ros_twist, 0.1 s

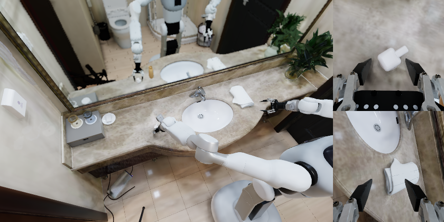R 493 -188 178, 63 31 -71, 77 -19 61, 65. L 646 606 17, 46 20 -86, 38 -92 0, 69. Camera 23 748 1217, 53 -19 -83, -33 -94 1

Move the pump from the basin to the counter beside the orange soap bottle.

right_twist: {linear: {x: 0.000, y: 0.000, z: 0.000}, angular: {x: 0.00, y: 0.00, z: 0.00}}
right_gripper: {position: 0.065}
left_twist: {linear: {x: -0.057, y: -0.028, z: 0.089}, angular: {x: 0.02, y: 0.02, z: 0.01}}
left_gripper: {position: 0.070}
